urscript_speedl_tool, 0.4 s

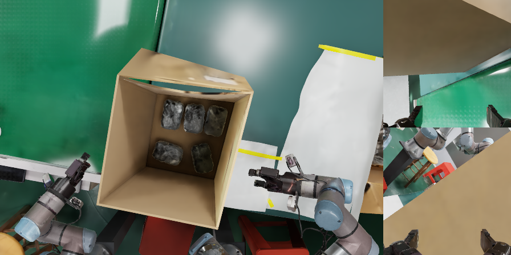R 192 1163 -234, -89 45 5, -34 -75 57, 88. L -398 1189 -171, 46 56 69, -27 83 -49, 87. Camera 1508, -2 100 -5, 100 2 0

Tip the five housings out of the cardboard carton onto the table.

speedl(in_tool([-0.029, 0.002, 0.016, -0.20, 0.19, 0.28]), a=5) # right
rq_move(0) # right
speedl(in_tool([0.008, -0.008, 0.057, 0.16, 0.13, -0.11]), a=5) # left
rq_move(0) # left
